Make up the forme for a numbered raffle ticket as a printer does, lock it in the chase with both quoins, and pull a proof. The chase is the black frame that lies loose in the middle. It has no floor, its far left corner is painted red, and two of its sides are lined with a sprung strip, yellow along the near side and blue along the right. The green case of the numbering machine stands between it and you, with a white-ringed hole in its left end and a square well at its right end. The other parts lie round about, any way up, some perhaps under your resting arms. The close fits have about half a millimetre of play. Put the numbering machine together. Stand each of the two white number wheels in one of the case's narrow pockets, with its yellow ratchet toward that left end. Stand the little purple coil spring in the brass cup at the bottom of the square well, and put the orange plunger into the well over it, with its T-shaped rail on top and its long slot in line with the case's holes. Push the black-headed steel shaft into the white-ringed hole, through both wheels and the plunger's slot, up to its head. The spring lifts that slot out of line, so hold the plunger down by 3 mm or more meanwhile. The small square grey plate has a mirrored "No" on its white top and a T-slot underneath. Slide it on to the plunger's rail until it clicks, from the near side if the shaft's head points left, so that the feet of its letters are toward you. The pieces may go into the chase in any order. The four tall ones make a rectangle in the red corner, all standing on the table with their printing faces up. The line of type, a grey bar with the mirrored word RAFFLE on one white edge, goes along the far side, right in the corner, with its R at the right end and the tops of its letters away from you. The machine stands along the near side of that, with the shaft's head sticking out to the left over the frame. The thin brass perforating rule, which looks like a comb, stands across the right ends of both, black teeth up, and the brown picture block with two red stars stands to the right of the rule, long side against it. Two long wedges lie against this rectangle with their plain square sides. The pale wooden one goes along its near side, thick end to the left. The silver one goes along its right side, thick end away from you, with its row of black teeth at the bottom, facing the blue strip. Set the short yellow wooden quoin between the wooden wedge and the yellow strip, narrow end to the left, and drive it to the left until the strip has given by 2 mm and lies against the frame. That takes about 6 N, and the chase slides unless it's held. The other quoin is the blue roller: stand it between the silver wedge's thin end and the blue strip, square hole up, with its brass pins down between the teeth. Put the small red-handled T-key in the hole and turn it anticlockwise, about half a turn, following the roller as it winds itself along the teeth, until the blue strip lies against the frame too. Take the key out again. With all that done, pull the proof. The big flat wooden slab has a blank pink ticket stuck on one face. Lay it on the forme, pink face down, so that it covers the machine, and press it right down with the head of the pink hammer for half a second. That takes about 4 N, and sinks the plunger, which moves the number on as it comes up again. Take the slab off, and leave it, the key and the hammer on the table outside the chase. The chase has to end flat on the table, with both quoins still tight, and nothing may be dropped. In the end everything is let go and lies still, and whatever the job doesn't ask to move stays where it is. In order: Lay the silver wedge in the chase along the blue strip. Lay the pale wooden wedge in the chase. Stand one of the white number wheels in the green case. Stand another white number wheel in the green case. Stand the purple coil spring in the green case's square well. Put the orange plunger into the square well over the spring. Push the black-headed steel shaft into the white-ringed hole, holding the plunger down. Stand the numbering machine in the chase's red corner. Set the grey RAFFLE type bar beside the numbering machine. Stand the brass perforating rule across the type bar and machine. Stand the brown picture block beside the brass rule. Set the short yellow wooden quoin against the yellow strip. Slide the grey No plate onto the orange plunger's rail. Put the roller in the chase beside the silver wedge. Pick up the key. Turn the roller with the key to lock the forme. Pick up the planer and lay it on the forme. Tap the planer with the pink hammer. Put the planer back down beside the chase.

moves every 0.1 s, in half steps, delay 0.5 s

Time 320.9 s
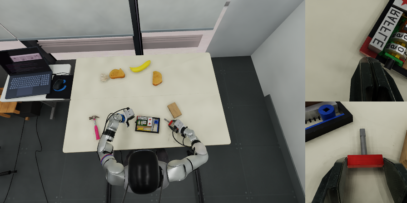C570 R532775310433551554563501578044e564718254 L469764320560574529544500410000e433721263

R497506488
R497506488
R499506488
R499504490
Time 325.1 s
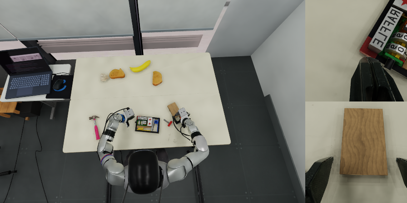C570 R545769328465567565589502546081e564711261 L469764320560574529544500410000e433721263

hold
R495508510
R491516517
R492522524
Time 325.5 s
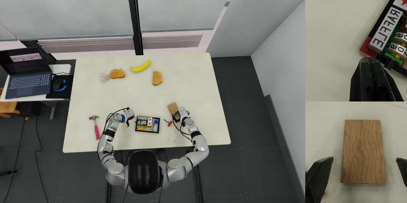C570 R544767329464565567589502545081e563711261 L469764320560574529544500410000e433721263

R493522520
R499520516
R499514510
R499512508
R497510508
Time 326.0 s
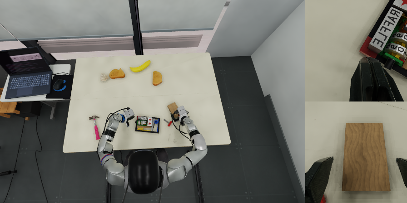C570 R542769332464564568590503544081e561713263 L469764320560574529544500410000e433721263

R497510508
R497510508
R497512508
R497510508
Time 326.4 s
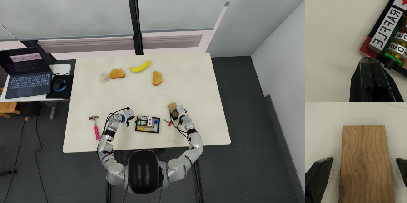C570 R541771335465564568590503543081e558715266 L469764320560574529544500410000e433721263

R498506504500498496495
R500504500500498496495
hold
hold
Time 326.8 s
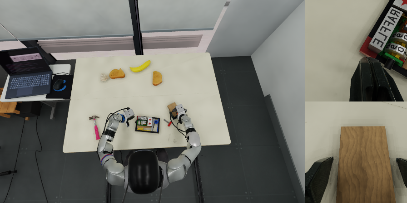C570 R540773336465564568590503543081e555716267 L469764320560574529544500410000e433721263

R500504496
hold
R500500500500498498476
R500500500500500498476
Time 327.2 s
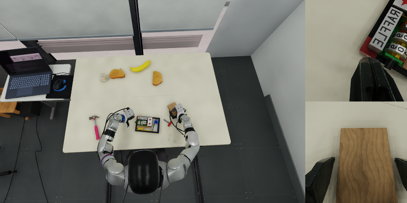C570 R540773337465564569590503543077e554717268 L469764320560574529544500410000e433721263

R502500500500500498486
R500500500500500500489
R502500500500500500489
R502500500500500500489
